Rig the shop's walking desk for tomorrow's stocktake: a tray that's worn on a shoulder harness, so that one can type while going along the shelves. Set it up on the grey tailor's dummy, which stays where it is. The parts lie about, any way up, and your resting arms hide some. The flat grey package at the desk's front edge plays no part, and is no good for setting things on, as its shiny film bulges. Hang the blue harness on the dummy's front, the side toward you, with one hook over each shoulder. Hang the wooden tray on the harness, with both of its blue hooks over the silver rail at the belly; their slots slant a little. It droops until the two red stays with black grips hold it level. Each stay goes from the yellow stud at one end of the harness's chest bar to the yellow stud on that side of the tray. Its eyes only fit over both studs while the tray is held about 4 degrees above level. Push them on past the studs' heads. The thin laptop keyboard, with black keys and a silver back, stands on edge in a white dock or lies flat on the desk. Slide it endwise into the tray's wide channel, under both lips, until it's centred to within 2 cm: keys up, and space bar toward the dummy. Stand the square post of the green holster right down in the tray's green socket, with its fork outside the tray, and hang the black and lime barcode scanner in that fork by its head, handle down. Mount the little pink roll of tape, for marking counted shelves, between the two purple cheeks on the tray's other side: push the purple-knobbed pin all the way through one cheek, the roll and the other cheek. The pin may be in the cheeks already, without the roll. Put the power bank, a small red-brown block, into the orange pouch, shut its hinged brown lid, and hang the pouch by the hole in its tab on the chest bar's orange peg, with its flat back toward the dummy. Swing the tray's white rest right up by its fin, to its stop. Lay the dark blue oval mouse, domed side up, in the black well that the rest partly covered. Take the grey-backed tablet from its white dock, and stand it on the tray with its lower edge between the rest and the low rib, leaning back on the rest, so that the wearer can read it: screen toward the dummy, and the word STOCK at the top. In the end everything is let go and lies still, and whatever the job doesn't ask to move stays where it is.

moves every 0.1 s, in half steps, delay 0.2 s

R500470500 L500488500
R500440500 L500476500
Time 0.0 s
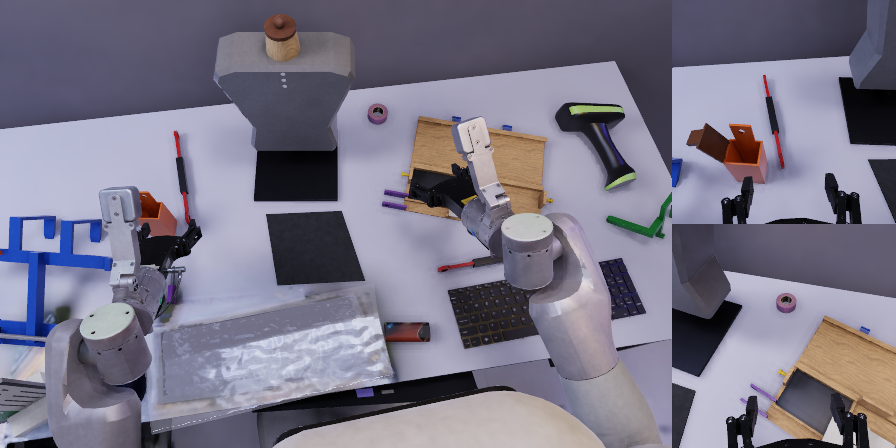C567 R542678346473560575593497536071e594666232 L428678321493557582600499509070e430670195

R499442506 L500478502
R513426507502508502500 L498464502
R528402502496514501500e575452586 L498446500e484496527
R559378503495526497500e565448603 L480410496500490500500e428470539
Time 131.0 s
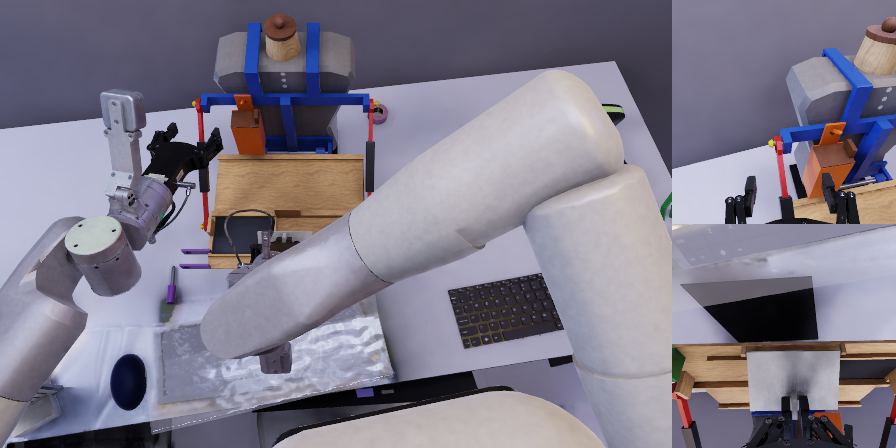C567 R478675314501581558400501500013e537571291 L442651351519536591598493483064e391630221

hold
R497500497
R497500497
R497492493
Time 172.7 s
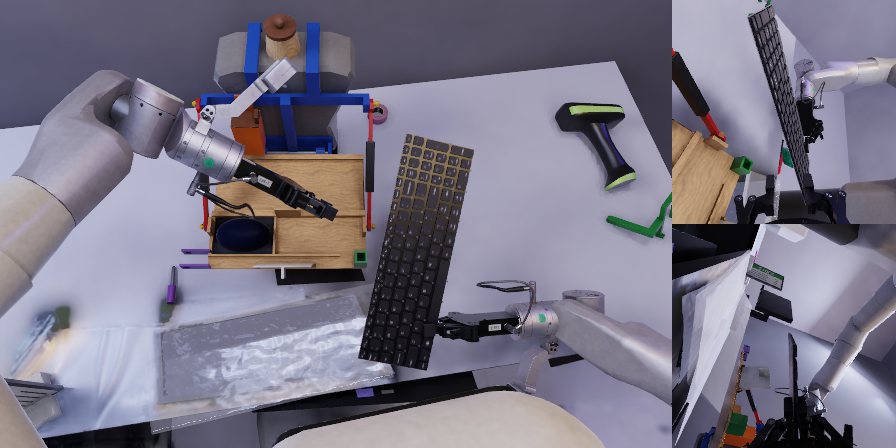C567 R530676279401492489512410458004e630635232 L496649315586546476525423441027e412595261

R484484507508488500496 L512494501494496490500
R483482511508490500496 L512496501494496490500
R486486509506492499496e500494529 L510496500493496492500
R487488505506492499496e502492529 L508496502493496494500
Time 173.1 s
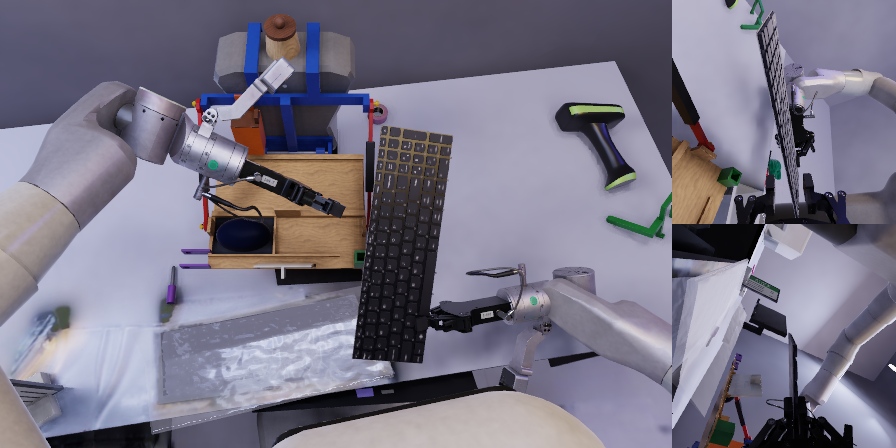C567 R527673281402494480514412454004e629636237 L499648315589539477522419445027e412598261

R490488506506492499496 L508498502495496495500
R490486508506494499496 L508498500495496495500
R489488506504494499496 L509498498495498495500
R491492502 L504498499
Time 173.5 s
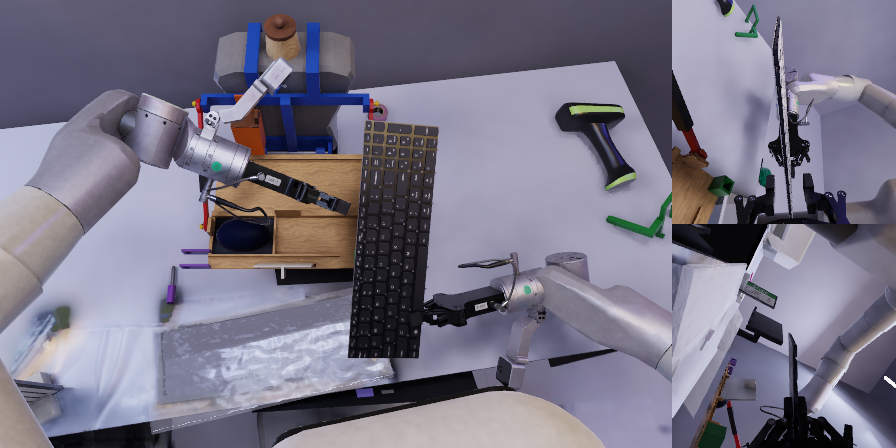C567 R525671282403496475516414452004e628636241 L500647315591534478519416449027e412599261

R496496501
hold
hold
hold
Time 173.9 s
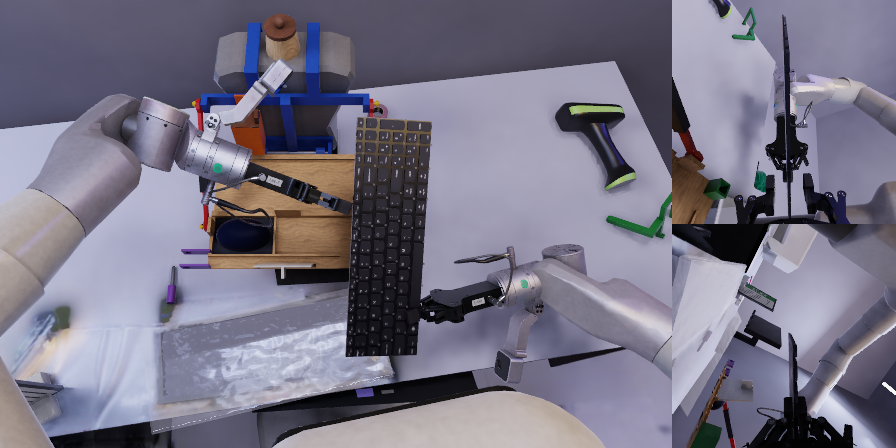C567 R524670283404497473517414451004e628637243 L501646315592533478518415451027e411600261

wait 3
L514508493500498498500
L527514488
L519512488
L516508491
L518508494
L518508492
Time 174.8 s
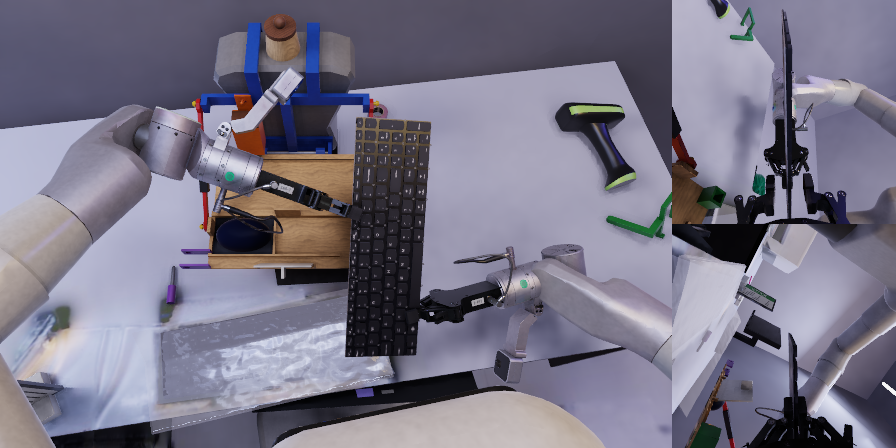C567 R524670282404497473517414451004e628637243 L505648313592532479518415451027e411602261

L513504497
L511504496
L513504497
L515506495
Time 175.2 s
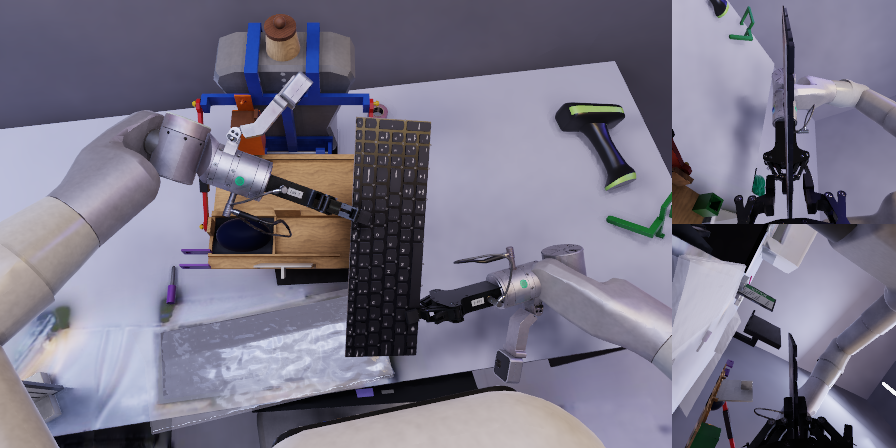C567 R524670282404497473517414451004e628637243 L508649313592532479518415451027e412602262

L515506497
L511504498
L504502499500500498473
L500500498500500498473
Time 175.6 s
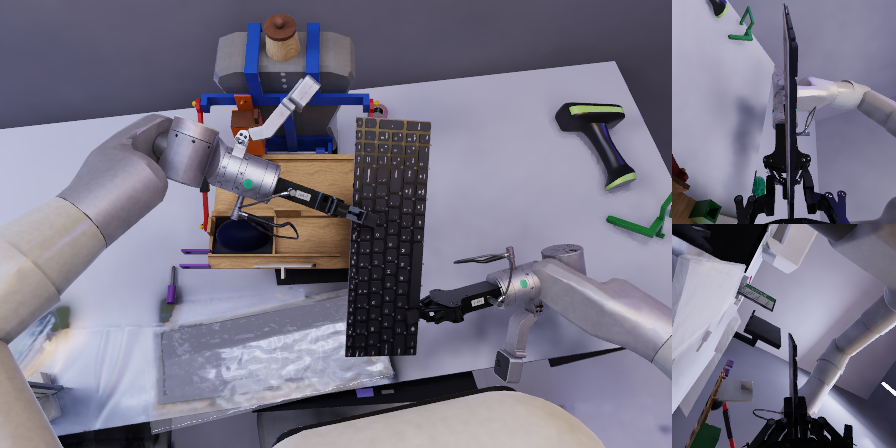C567 R524670282404497473517414451004e628637243 L511650312592532479518415451027e412603262

L500500498500500500485
hold
hold
hold
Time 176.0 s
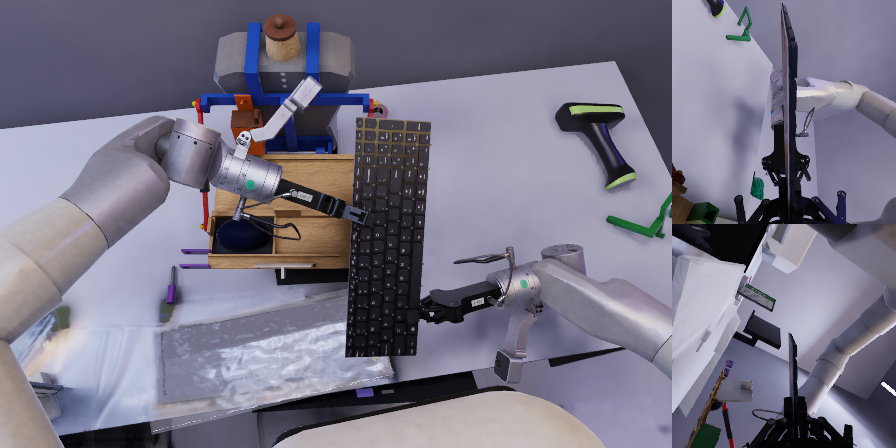C567 R524670282404497473517414451004e628637243 L511650312593531479517415451004e413603262

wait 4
R500500500500500500516
R500500500500500500516
R500498500500500500513
hold
hold
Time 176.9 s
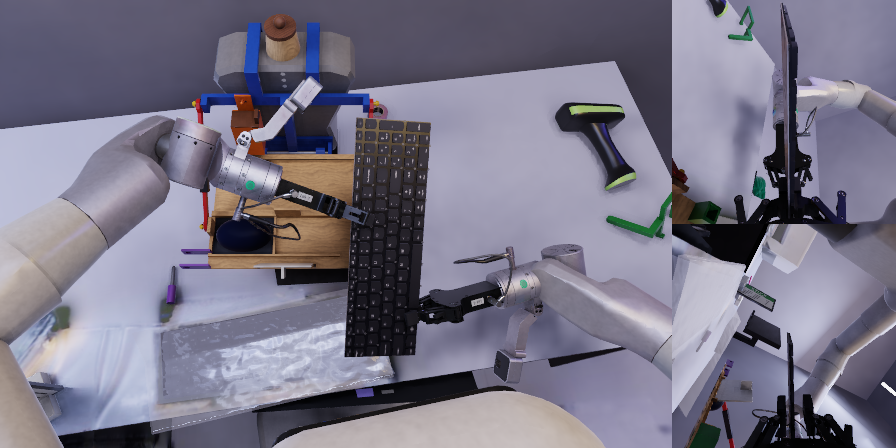C567 R524670282404497473517415451017e628637243 L511651312592532479518415451004e412603262

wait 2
R519502506
R537504510
R558510517499504496500
R568514517497506493500
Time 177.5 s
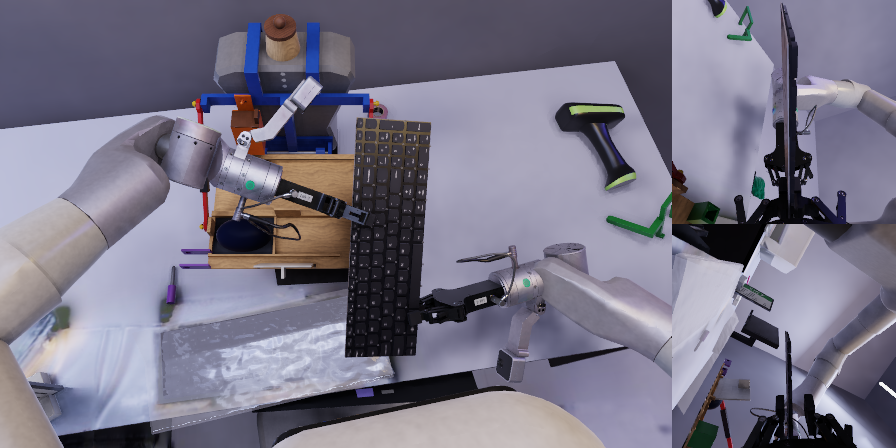C567 R526669283404496472518415451019e628635243 L511650312593531479518415451004e412603262

R547512510497504493500e518462510
R520510504e510476512 L500496508502494498496
R504506499 L501490515505488495497
R527520498496510491500 L502484519508482493496
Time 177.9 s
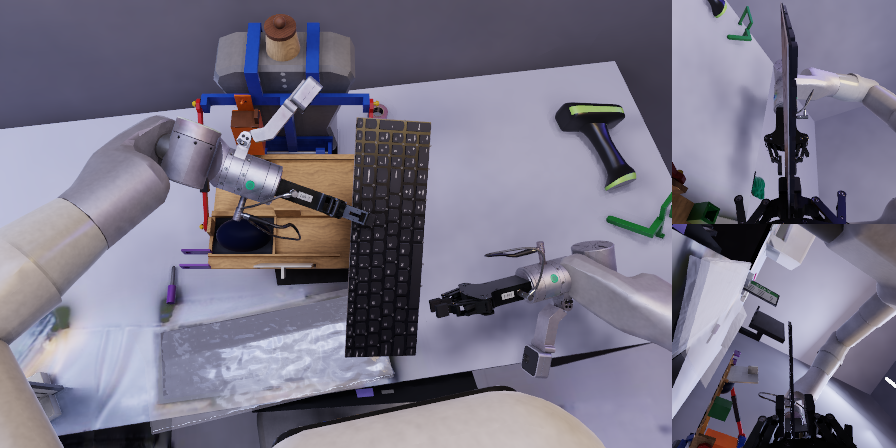C567 R535671285403498475514414452019e632629243 L511650312593531480518415451004e412603262

R550536495491518484500 L504480521510478492496
R552540487490516481500 L503482515508482493496
R553538483488514487500 L503480515508480493496
R561538483486516491500 L504476521510474492496
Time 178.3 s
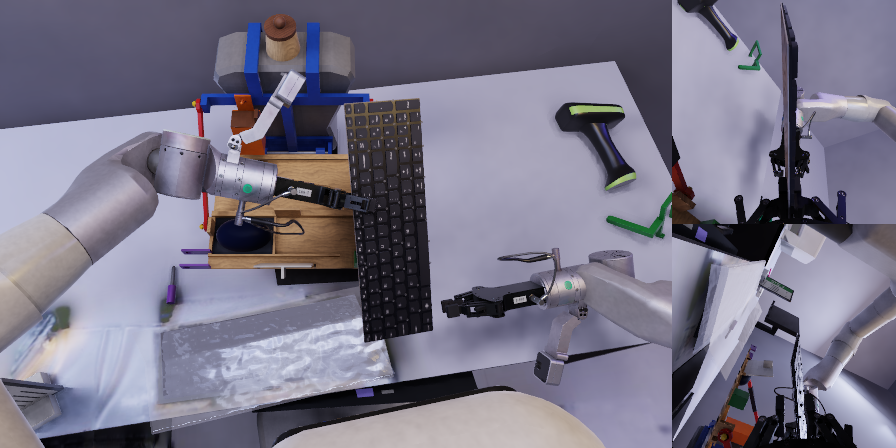C567 R541675286401504483504412453019e635622242 L511647317596528494521417449004e407604258

R554536487488516491500e509460504 L503478515510478492496
R522510511489520504507e502488500 L503476515510476492496
R497488534490526518507 L505470524512468492496
R488476544490528525505 L505464524512466490496
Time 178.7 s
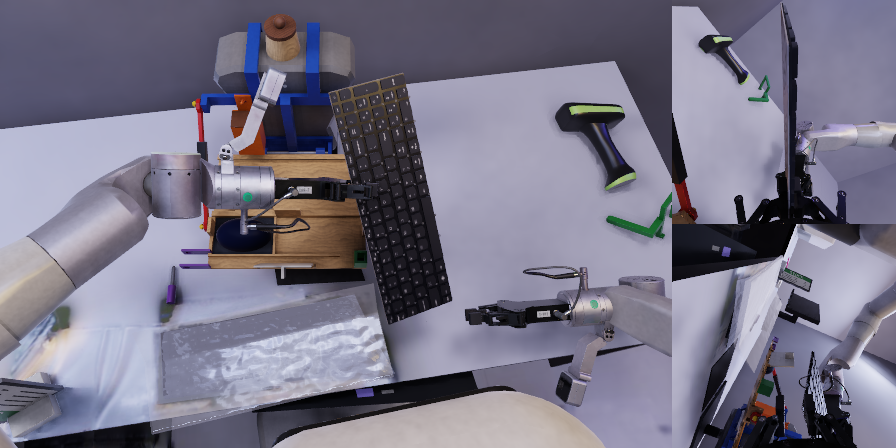C567 R551680285400507495495408460020e637615241 L512643322597522514526419447004e402606253

R487470548492528527500 L505462522512466490496e480530471
R494468548494526529500 L504462521510466492496e485532474
R496468546494524529500 L506460520510466490496
R500466547493524531500 L506460518510464490496
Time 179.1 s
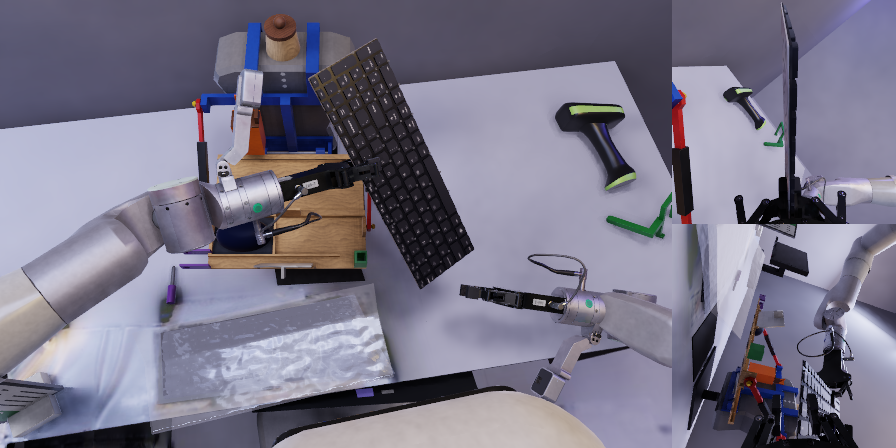C567 R549674294402490515505406466025e636620238 L512636328590515541536422448004e398609247

R502462546495524532500 L505460513510466492496
R505464544495524532500 L505458513510466492496
R507464543497524532500 L505456513510466492496e515528514
R509466543497524534500 L508456510508468490496e522530521
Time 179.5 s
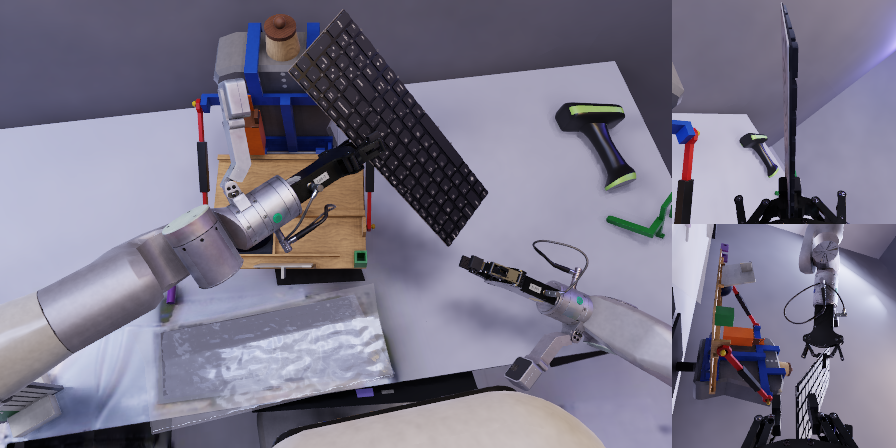C567 R549666304411469533521407469025e633629234 L511628334576505565545424454004e398612246

R509466543497522534500e465560466 L506454510509466488496
R506472536497520530500e461558465 L508474502505482495496
R508480528497518524500 L514490493
R505488522498514518500 L504498499
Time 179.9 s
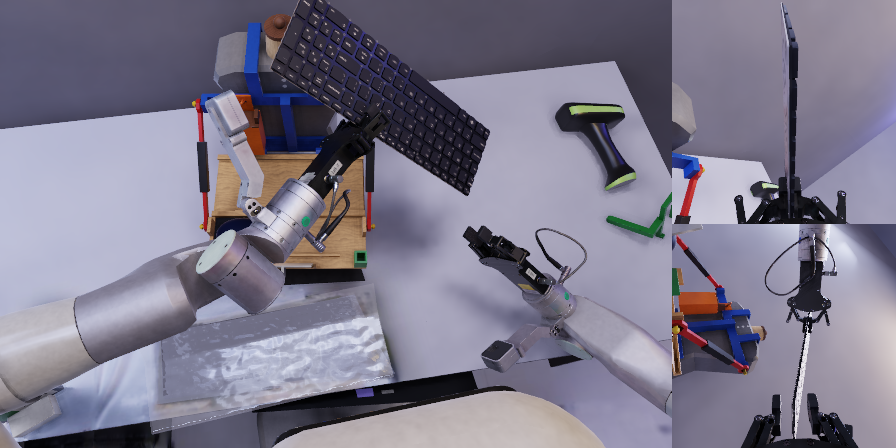C567 R550658313426451547537413466025e627639230 L510620338557497582551423461004e401616250

R503490515499508512500 L502498498
R501492515499508512500e471532481 L502498498
R501494515499508512500e464536476 L502498498
R503496513499508514500 L502498498
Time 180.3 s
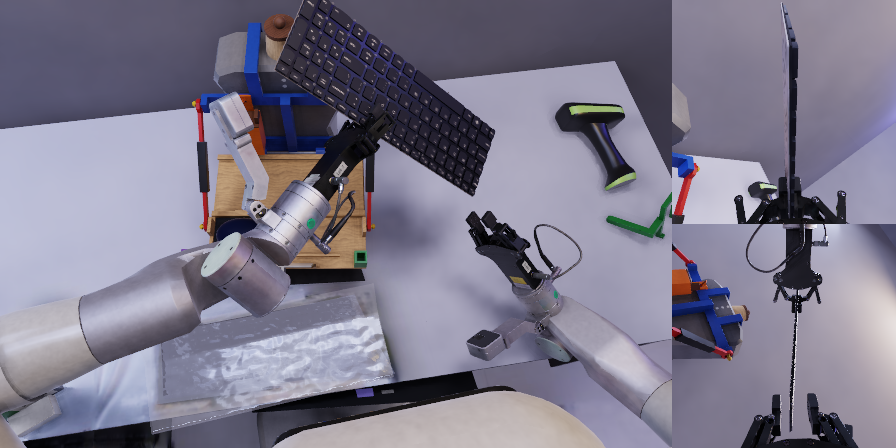C567 R551655317437443553544418464025e622645227 L511619337557497582551423462004e402616250

R503498513499508512500 L502498498
R503494515499508512500 L502498498
R500496510500506510500e469526485
R499500504501504506500e474520486
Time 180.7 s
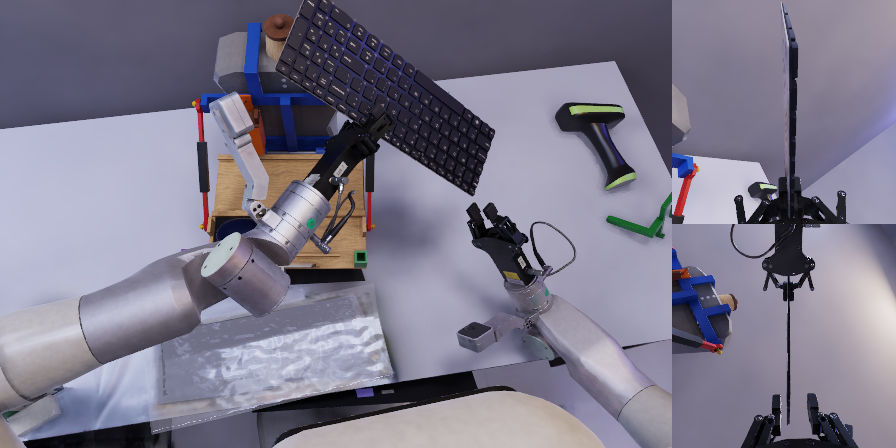C567 R552654320446438557549422462025e617651224 L511619337557497582551423461004e402616250

R503502503
R502504500
hold
hold
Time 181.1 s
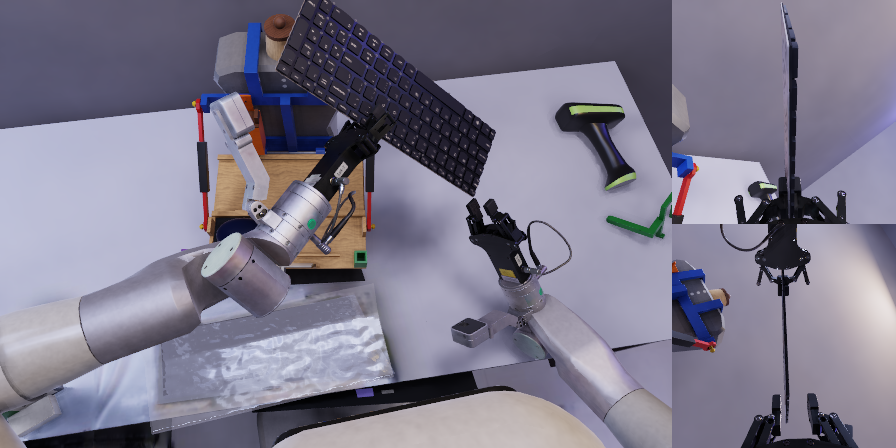C567 R552653321449436557552424460025e613654222 L511619337557497582551423461004e402616250

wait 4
R495498503
R492494507
R487488513
R484484517498500500500
R479476522e479516495
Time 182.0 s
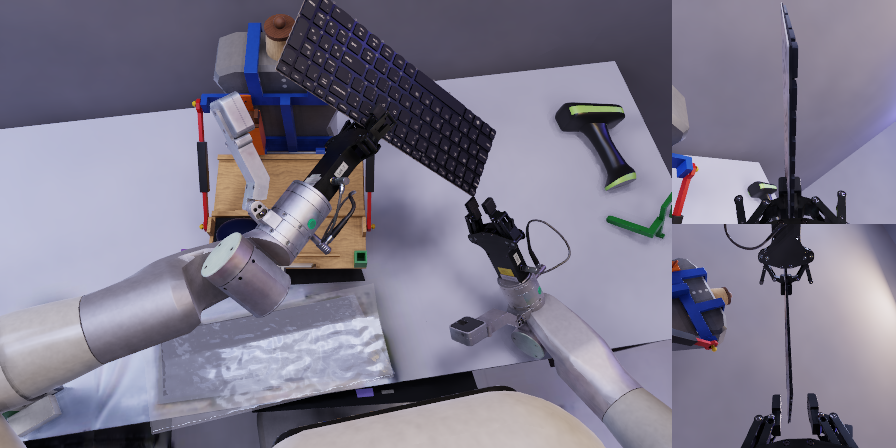C567 R551653322449436558551423460025e613654222 L511619337557497582551423461004e402616251

R476470525e474520496
R480468526
R480468524
R489478514502500502474
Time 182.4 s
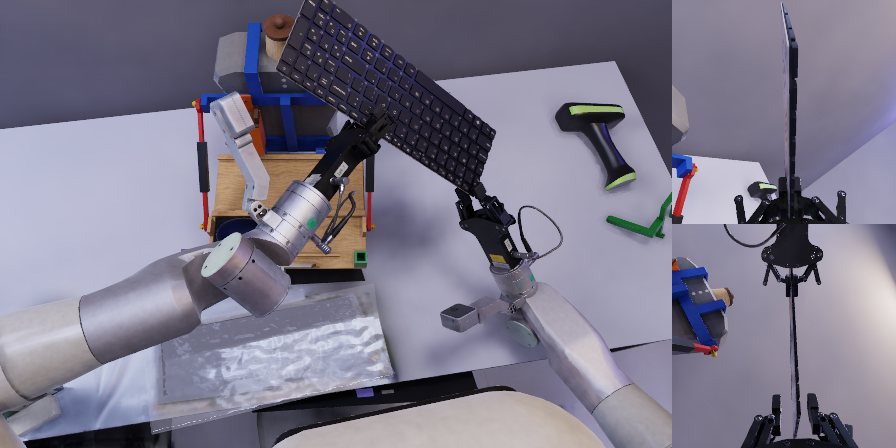C567 R547650327449438559550422462025e610656223 L511619337557497582551423461004e402616251

R497488503502500502474
R500496500500500502485
hold
hold
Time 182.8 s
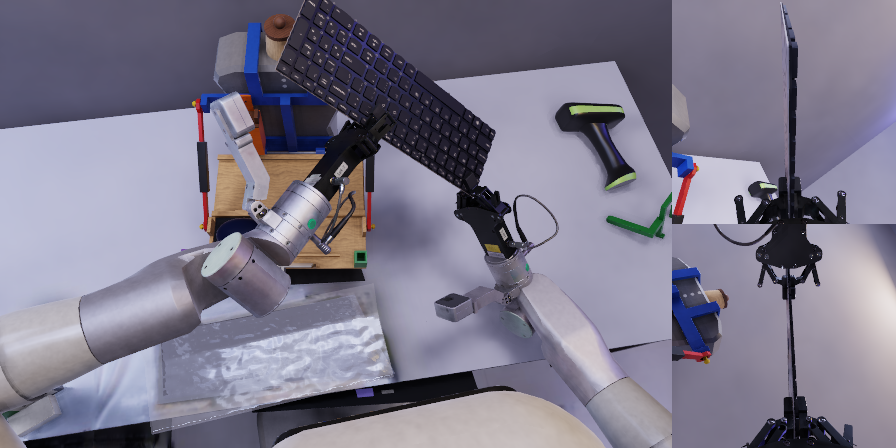C567 R545646329449437558551423461004e609657224 L511619337557497582551423461004e402616251

hold
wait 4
L500500500500500500516
L500500500500500500516
L500500500500500500512
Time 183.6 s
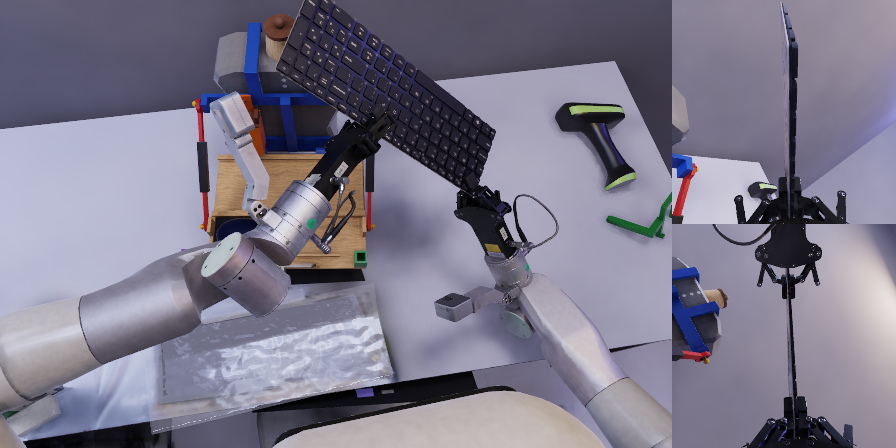C567 R545646329450437559551423461004e609657224 L511619337557497582551423461005e402616251

hold
hold
hold
hold
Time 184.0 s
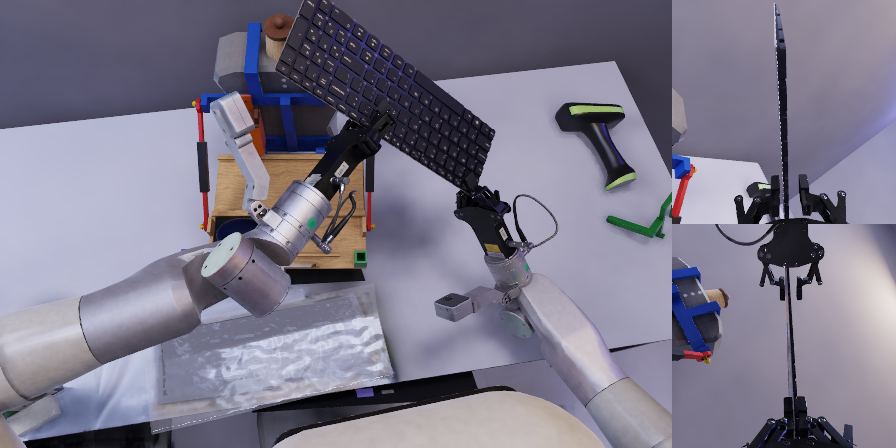C567 R545646329450437559551423461004e609657224 L512619337557496582551423461018e401616250

L487504485
L475504466
L468508460
L468508458
R513504499495500495496 L479508475
R527510498492500490496 L491506494
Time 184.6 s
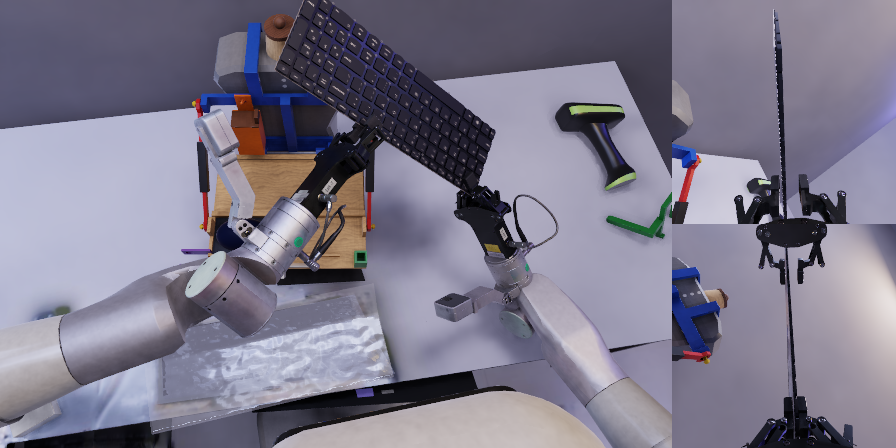C567 R545646329450437559551423461004e609657224 L507618330557496582551424460018e398616245

R550516495487500485496 L498504502
R565522494482498480496 L498504502
R544516493489498485496 L498504502
R543518491491498486496 L498504500
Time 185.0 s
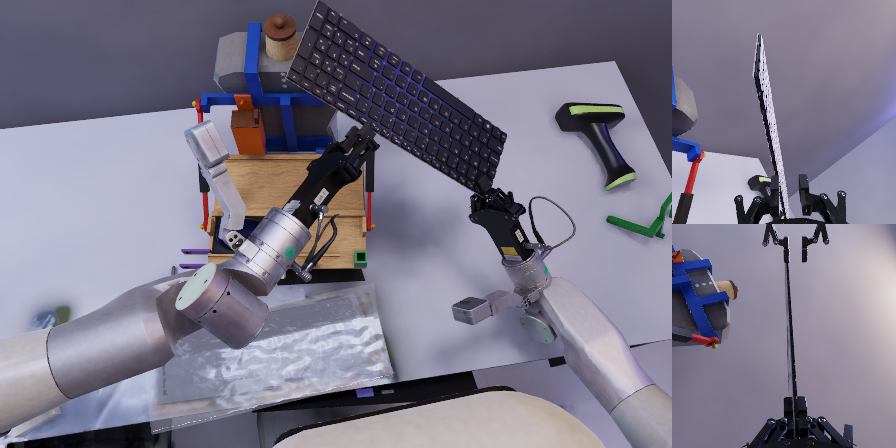C567 R552648329445445563545417467004e615652221 L506619328557496582551424460018e396615243

R558520488487496485496 L498504500
R570524487486496480496 L498504500
R547520490491498486496
R549524490492498488496
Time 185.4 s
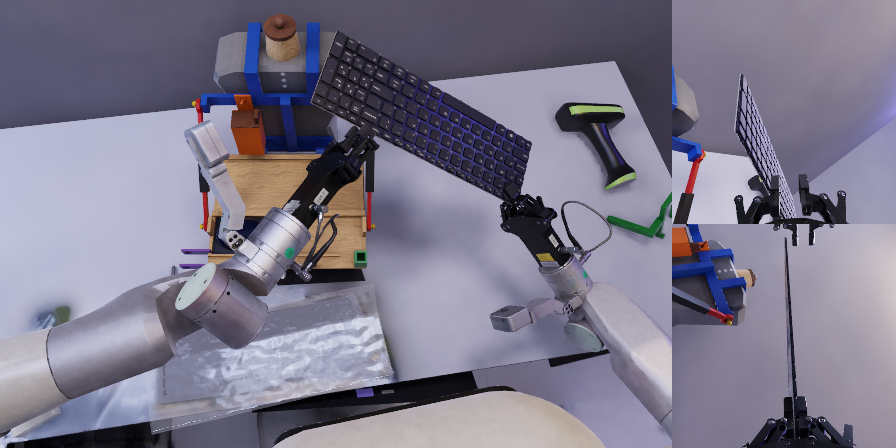C567 R562652327438456565537410475004e624642218 L506619328557496582551423461018e396615243

R562528489492494488496
R572532489491494484496
R551524493493496486496
R549526492494496489496
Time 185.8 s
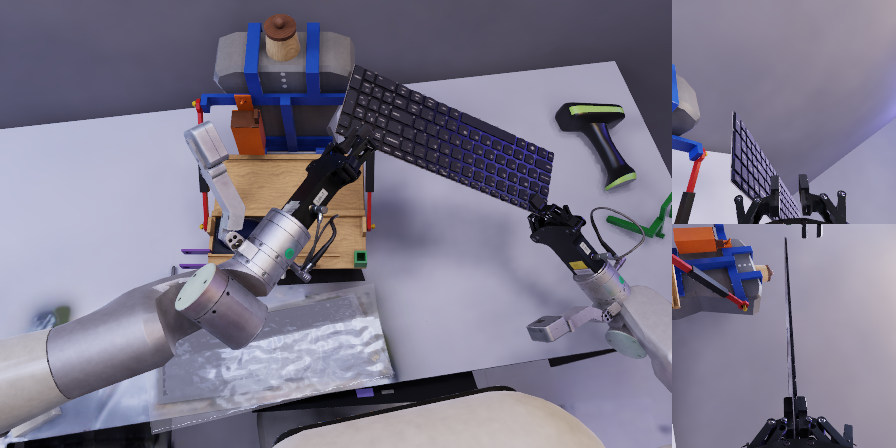C567 R573656324432465565530406481004e629634218 L506619328557496582551423461018e396615242

R559532491493494486496e509486506
R569538495491494484496
R552524497496498489496
R544534504495496487496
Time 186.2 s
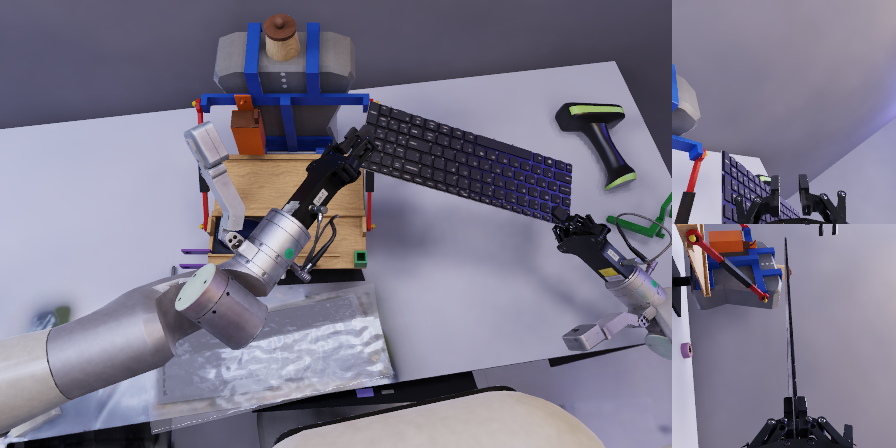C567 R584662322426475563522403487004e632629219 L506619328557496582551423461018e396615242

R546548506492494482496
R548550513490494479496e499510524
R537534510493496486496e495514515
R514522520498500491496
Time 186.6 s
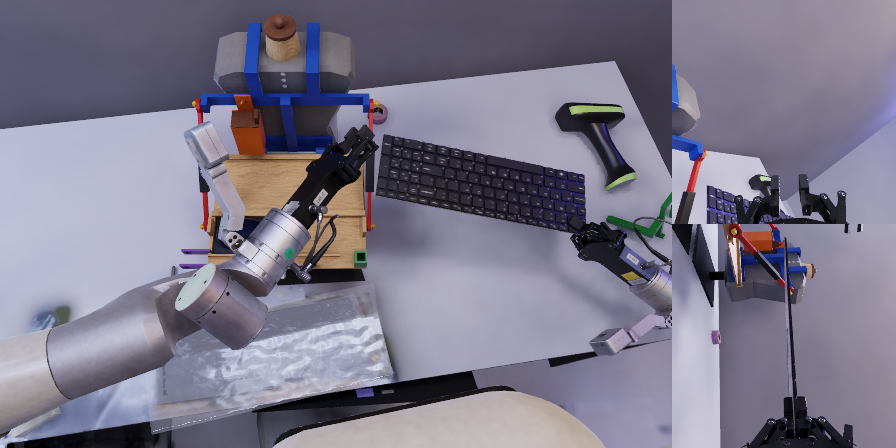C567 R592671321421487560511401494004e633628223 L506619328557496582551423461018e396615242

R494524519498496491496
R488522518499496494496
R492516517499498496496 Le500510498
R495512515499498496496 Le500510498
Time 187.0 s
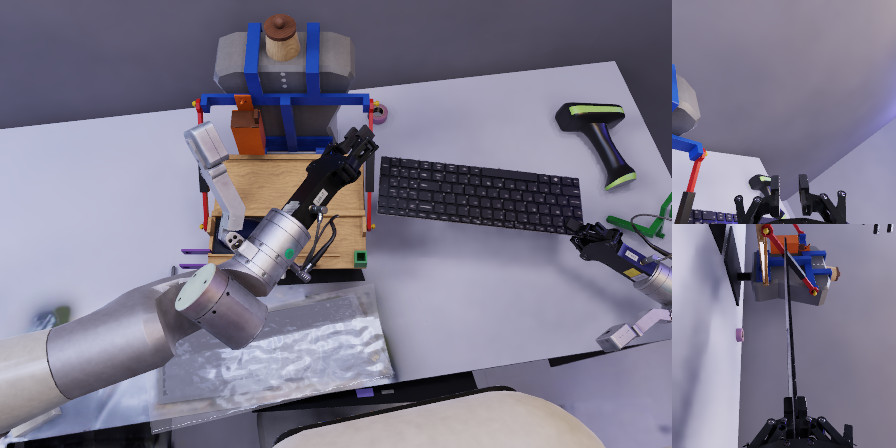C567 R594677323419495558504400497004e632630227 L506619328557496582551423461018e396616242

R495512511
R496510509498498498496
R496510509499498496496
R496510509
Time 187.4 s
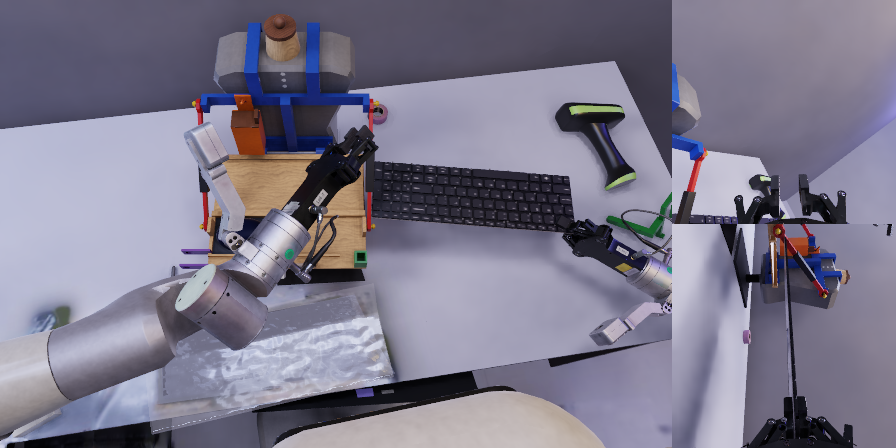C567 R592680325417498556501400498004e631632229 L505619328557496582551423461018e396617242

R496510509499500496496
R497508505
hold
hold
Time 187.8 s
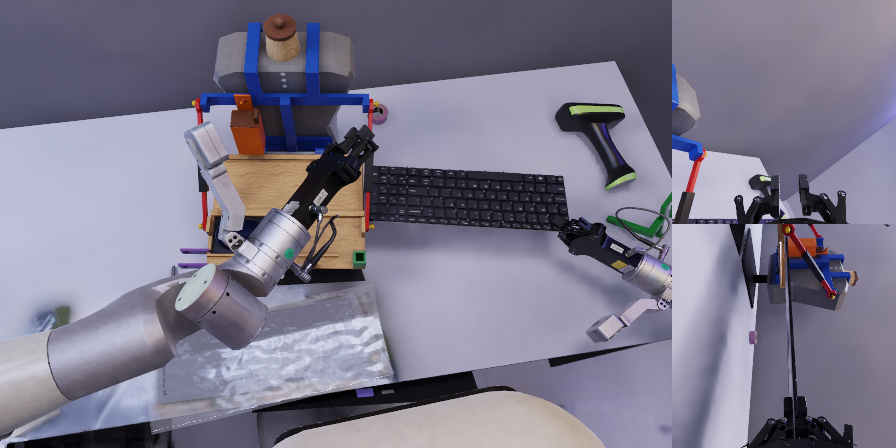C567 R591682327417501556499400499004e631633230 L506619328557496582551423461018e396617242

hold
R503502505502508502496
R506506510502516502496
R505506505500512502496
hold
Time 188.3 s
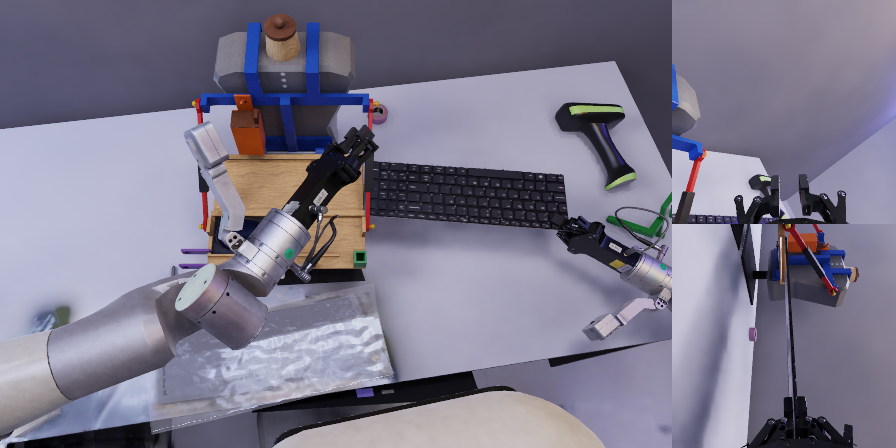C567 R591683328419500559499400499004e630634230 L506619328557496582551423461018e396617242

hold
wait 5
R497500503
R491502504
R485500503
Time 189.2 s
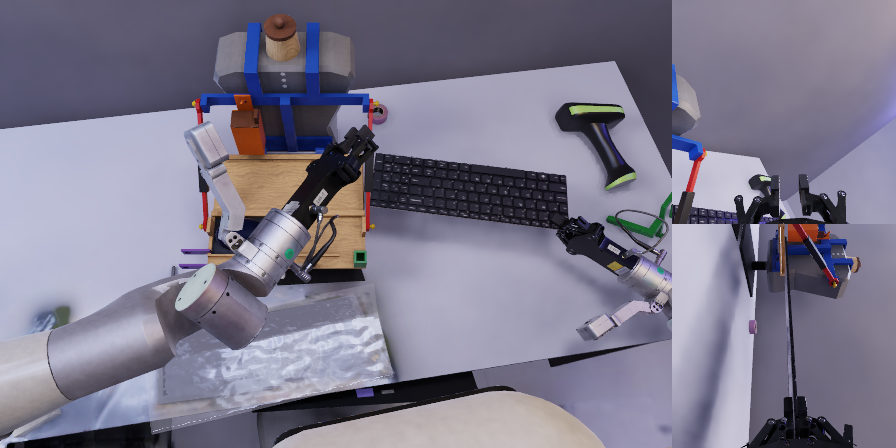C567 R592683328421500561499400499004e630635228 L506619328557496582551423461018e396617242

R483498502
R484500500
R488500499
R492506498
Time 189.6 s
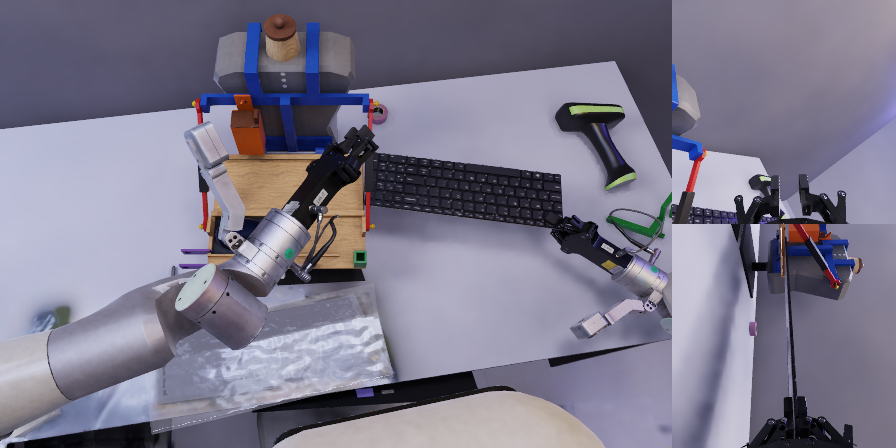C567 R589684329421500562499400499004e629635227 L506619328557496582551423461018e396617242

R496512499
R498512500
R501506496502496500496
R502504490502492500496
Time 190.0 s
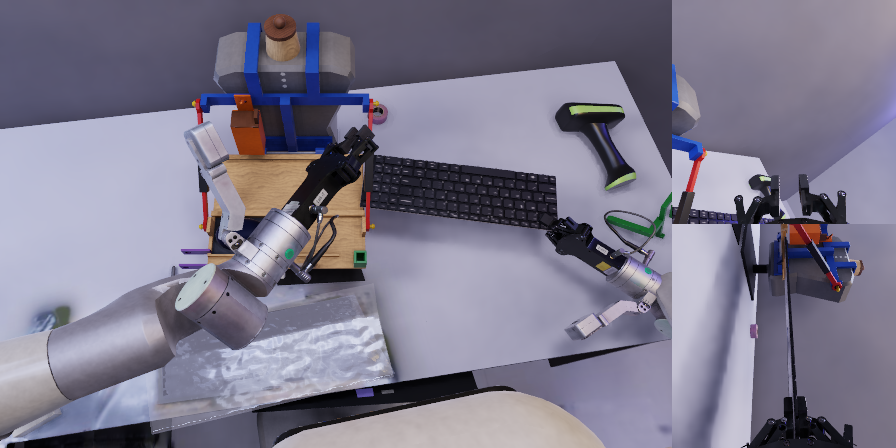C567 R588685329421500561500400499004e629636227 L506619328557496582551423461018e396617242

R498504498500494500496
R492502507
R490500510500496498496
R487502512
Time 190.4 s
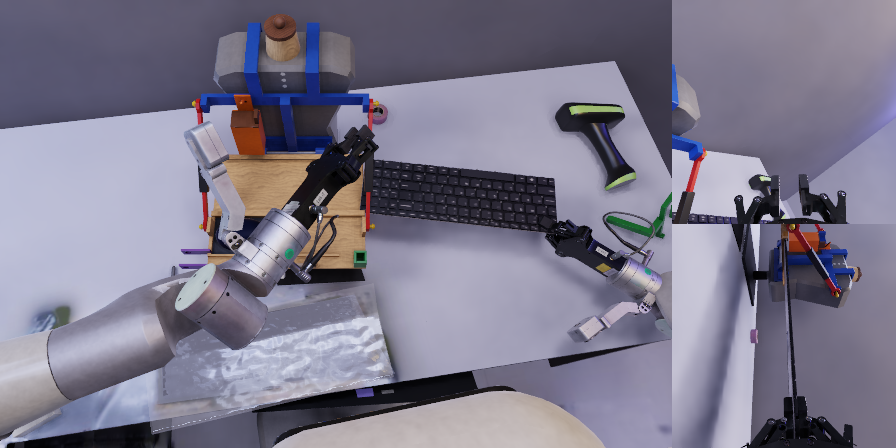C567 R587685328419499559500400498004e629637229 L506619328557496582551423461018e396617242

R492502510
R500500500
R500500500
hold
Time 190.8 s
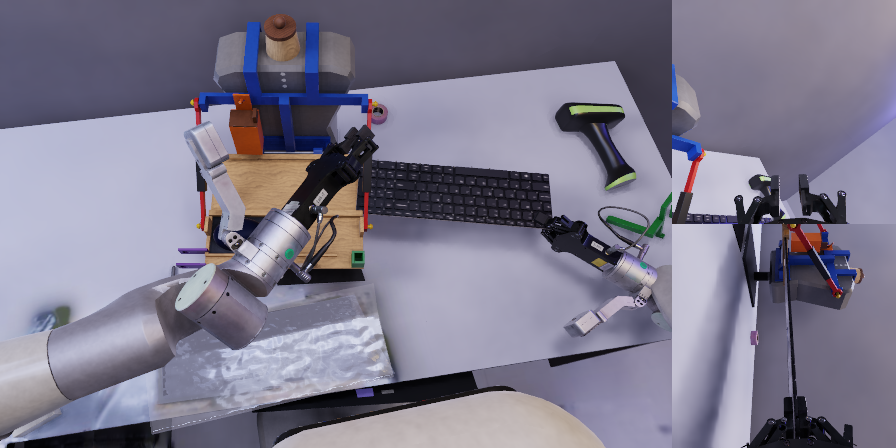C567 R586685330418499558500400498004e628638231 L506619328557496582551423461018e396617242

hold
hold
hold
hold
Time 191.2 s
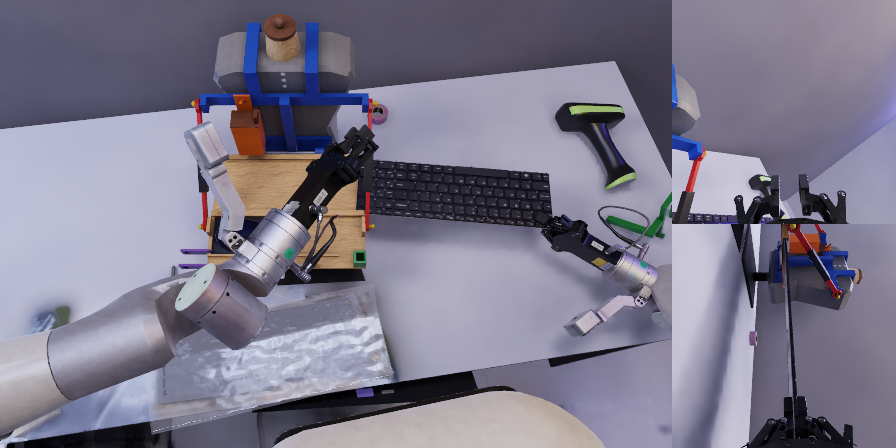C567 R586685330418499557500400498004e628638231 L506619328557496582551423461018e396617242

hold
R500502502
R501502504
R500500508500498500496
R500500510
R499500514500496500496
R497500514500494500496
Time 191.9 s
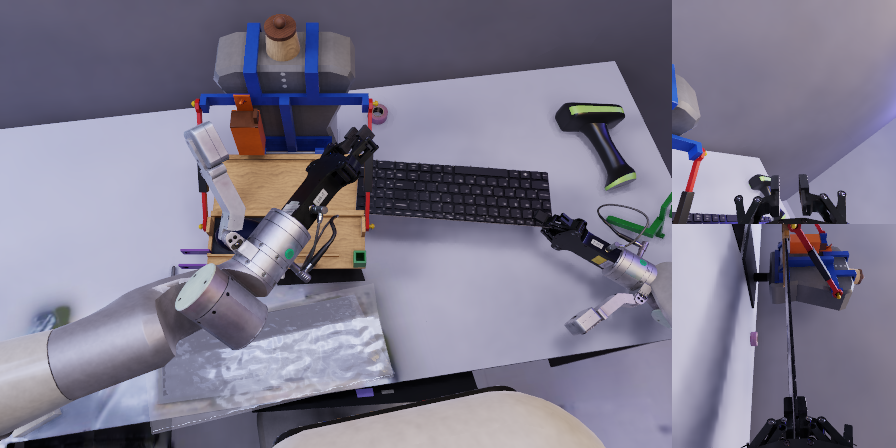C567 R586686331418499557500400498004e628638232 L506619328557496582551423461018e396617242

R497498514
R495498513500496500496
R495498515500496500496
R495498515502496498496
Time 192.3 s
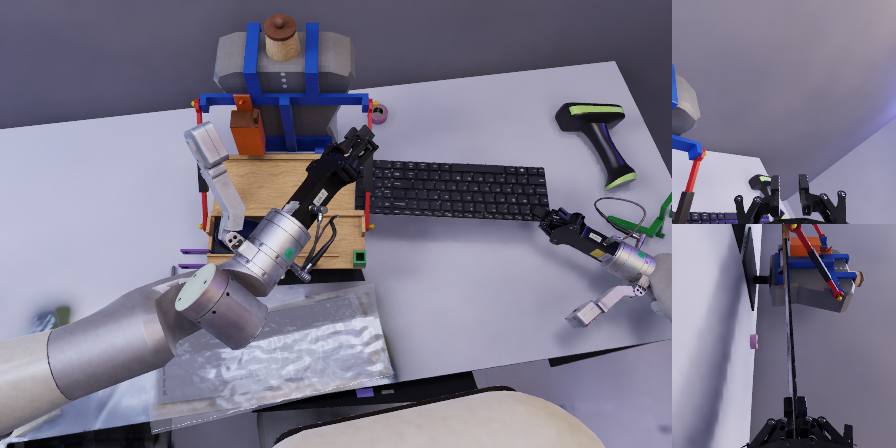C567 R585686333416499554500400499004e627639236 L506619328557496582551423461018e396617242

R495498513502496500496
R495500513500496500496
R495500513
R496498509
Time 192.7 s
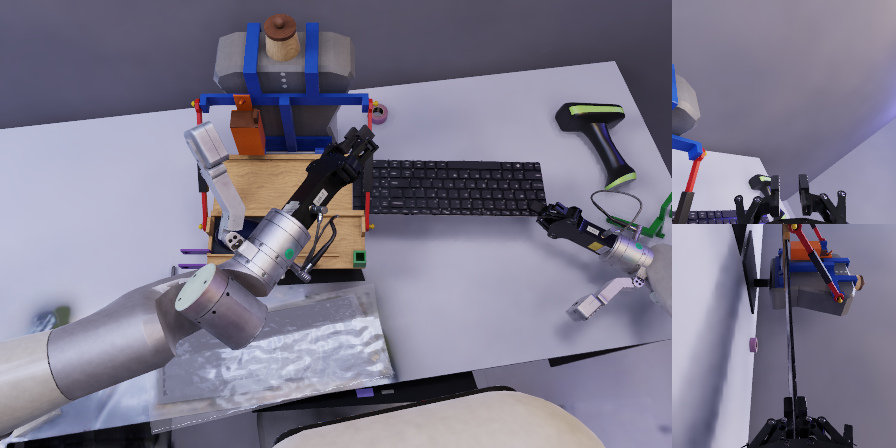C567 R584686335414499551500400498004e626640239 L506619328557496582551423461018e396617242

R497500503e502494511
Re502494509
hold
hold
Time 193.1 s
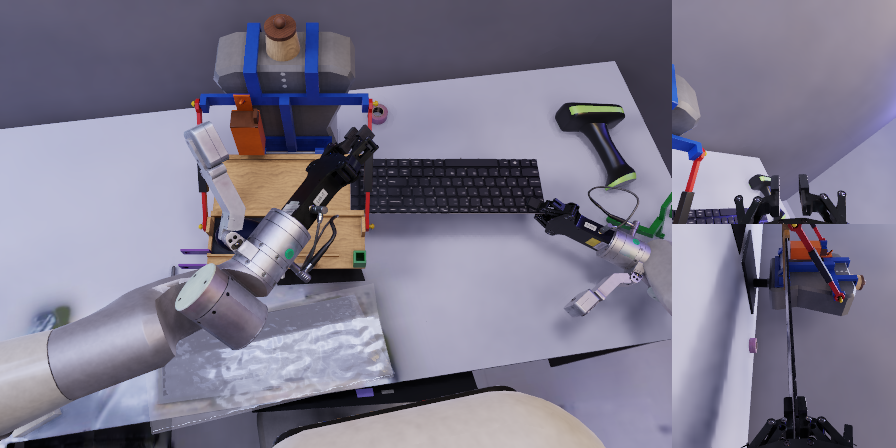C567 R584685337414499551500400498004e626640241 L506619328557496582551423461018e396617242

hold
R496502501500498500508
R489504502
R487504503498502502500
R485504501
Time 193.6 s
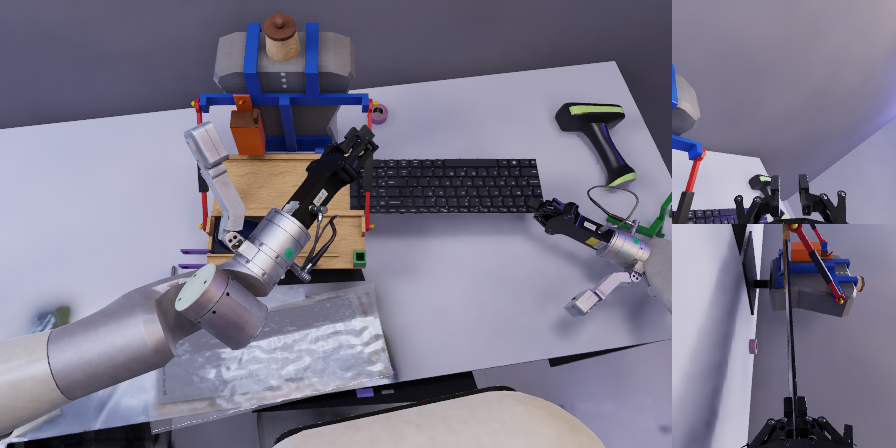C567 R583686337414499550500400498005e626640242 L506619328557496582551423461018e396617242

R484502497
R482502498
R482502498
R486500497
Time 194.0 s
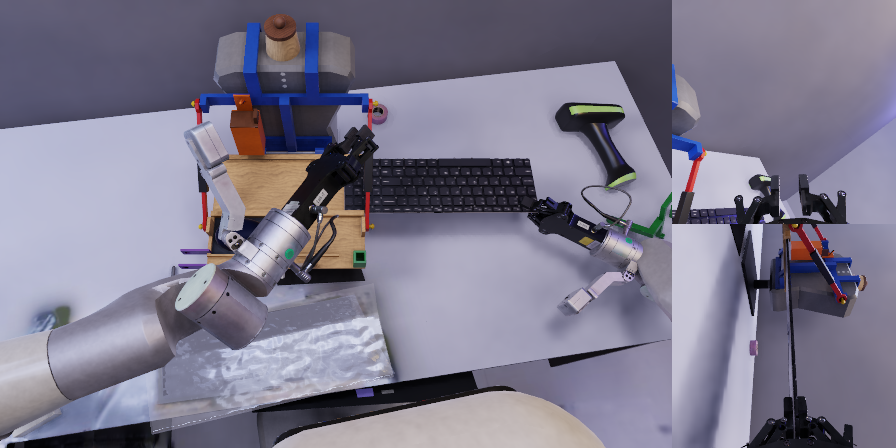C567 R580686337414499551500400499005e625641241 L506619328557496582551423461018e396617242

R486500497e504494501
R484502499e503494503
R484502497
R484500499
